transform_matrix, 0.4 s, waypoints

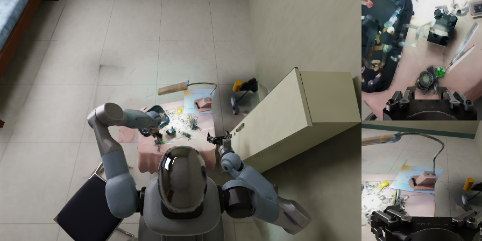R 437 -231 228, 83 7 -55, 11 -99 5, 104. L 462 154 54, 0 0 -100, -62 -78 0, 42. Camera -95 11 1386, 47 -2 -88, -2 -100 1
right matrix: 0.539 0.114 0.835 0.437 0.101 -0.992 0.071 -0.231 0.836 0.046 -0.546 0.228; gripper: 0.104
left matrix: 0.781 -0.625 0.001 0.462 -0.625 -0.781 0.005 0.154 -0.002 -0.004 -1.000 0.054; gripper: 0.042

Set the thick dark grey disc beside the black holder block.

left matrix: 0.781 -0.625 0.002 0.469 -0.625 -0.781 0.005 0.149 -0.001 -0.005 -1.000 0.026; gripper: 0.043
